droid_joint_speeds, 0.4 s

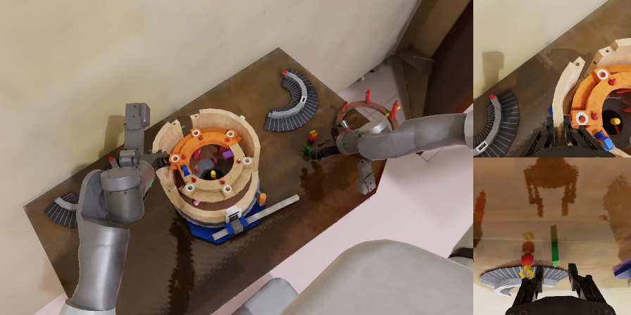R joints 25 87 -70 -103 -87 -13 16, 354 -447 56, 50 -1 -87, 2 100 0, 33. L joints -47 15 51 -86 -64 60 25, 549 -60 215, 55 -45 -70, -62 -78 1, 13. Camera 130 48 901, 37 -31 -88, -65 -76 0

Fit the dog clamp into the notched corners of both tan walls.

[0.00, 0.00, 0.00, 0.00, 0.00, 0.00, 0.00, 0.55, -0.10, 0.06, 0.18, -0.03, -0.27, -0.13, 0.17, 1.00]
